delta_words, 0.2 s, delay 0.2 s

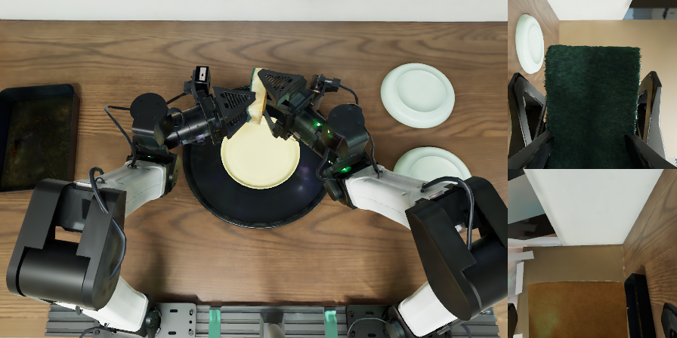R 18 583 360, -73 2 69, 0 100 -3, 91. L -6 578 327, 93 1 38, 0 -100 1, 42. Camera 788, 0 95 32, 100 0 0

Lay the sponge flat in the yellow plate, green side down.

R up 2 near 1 ccw 1 close 42 L right 0 tipaway 0 close 42
